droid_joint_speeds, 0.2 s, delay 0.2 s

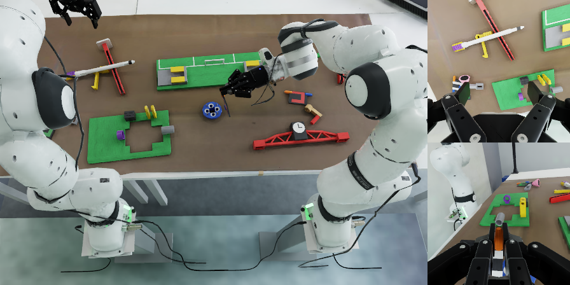R joints -1 12 17 -132 81 98 -135, 383 -24 164, -33 93 -14, 94 31 -15, 11. L joints 2 -1 -2 -96 1 92 12, 541 447 329, -7 3 -100, -16 -99 -2, 88. Camera -249 16 1089, 42 0 -91, -2 -100 -1

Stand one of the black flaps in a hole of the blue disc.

[0.00, 0.00, 0.01, -0.01, 0.00, 0.02, -0.02, 1.00, 0.00, 0.00, 0.00, 0.00, 0.00, 0.00, 0.00, 0.00]
